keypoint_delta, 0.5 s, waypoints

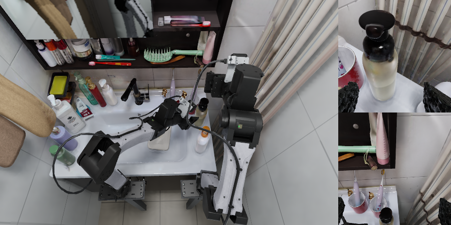R 180 463 429, 6 37 93, 100 0 -7, 94. L 105 765 466, 77 44 47, 54 -5 -84, 63. Camera 946, -1 85 53, 100 1 0

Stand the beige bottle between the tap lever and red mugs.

R500500500495500500504500500 L506499519506489498505484507
